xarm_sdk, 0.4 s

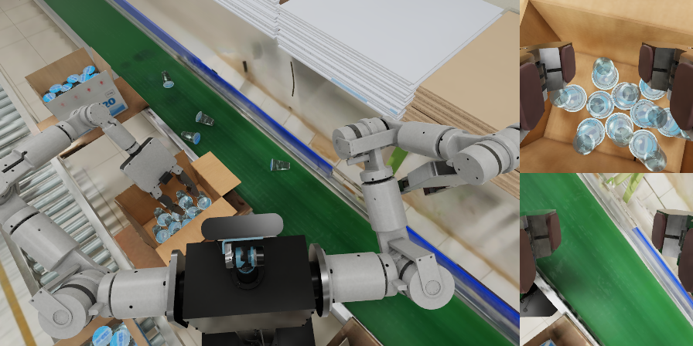R 260 -511 439, 30 -1 -95, -3 -100 0, 101. L 384 230 234, -25 -44 -86, -77 63 -9, 77. Camera -196 -26 1313, 54 -2 -84, -7 -100 -2
right.set_servo_cartesian([260.4, -510.7, 439.4, 179.8, -17.7, -1.7])
right.set_gripper_position(850)
left.set_servo_cartesian([384.1, 229.6, 233.9, -173.9, -29.7, -132.0])
left.set_gripper_position(639)

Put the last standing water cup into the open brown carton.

right.set_servo_cartesian([260.3, -510.9, 439.3, 179.9, -17.7, -1.8])
left.set_servo_cartesian([383.1, 251.9, 295.5, -170.7, -28.1, -131.8])
left.set_gripper_position(640)
